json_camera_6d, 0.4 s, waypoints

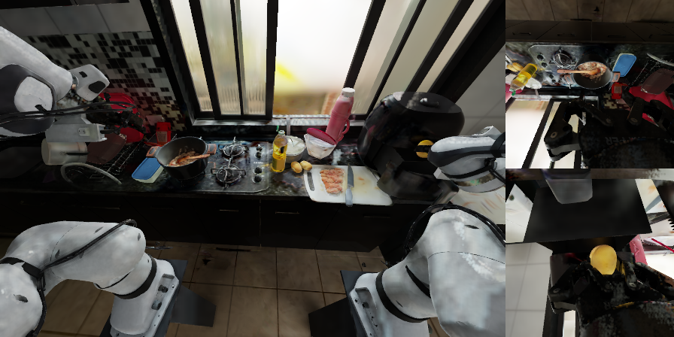R 746 -83 733, 15 -14 98, -99 -10 14, 55. L -408 -124 570, 8 24 97, -100 2 7, 87. Camera 717, -4 -70 -71
{"right": {"position": [0.746, -0.083, 0.733], "rotation": [-0.075, 0.986, 0.148, -0.985, -0.096, 0.143], "gripper": 0.055}, "left": {"position": [-0.408, -0.124, 0.570], "rotation": [0.004, 0.971, -0.241, -0.997, 0.023, 0.075], "gripper": 0.087}}

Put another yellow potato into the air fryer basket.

{"right": {"position": [0.755, -0.078, 0.742], "rotation": [-0.075, 0.985, 0.153, -0.986, -0.096, 0.139], "gripper": 0.015}, "left": {"position": [-0.408, -0.124, 0.570], "rotation": [0.004, 0.971, -0.241, -0.997, 0.023, 0.075], "gripper": 0.087}}
